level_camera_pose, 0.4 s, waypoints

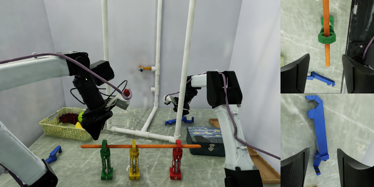R 236 438 840, -38 86 33, -17 -41 90, 46. L -143 310 461, 37 93 0, -1 0 -100, 56. Camera 520, 0 35 94, 100 0 0
R559609460462586533483459590046 L464578365537593500499500400056

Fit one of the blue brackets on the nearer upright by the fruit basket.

R560613461467588535483458589046 L464577365537593500499500400056
